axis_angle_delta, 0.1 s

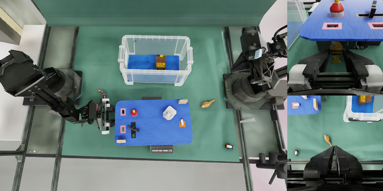R -28 -272 311, 0 43 -91, 100 1 0, 0. L -152 130 89, 9 -98 -18, -100 -9 -1, 25. Camera -302 24 873, 30 2 -95, 2 -100 -1

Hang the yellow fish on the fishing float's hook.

right position: 0.0 0.0 0.0; rotation: -0.33 -0.67 0.67 0.1
left position: -0.1 -0.5 0.4; rotation: -0.62 0.72 0.32 0.9; gripper: 0.0
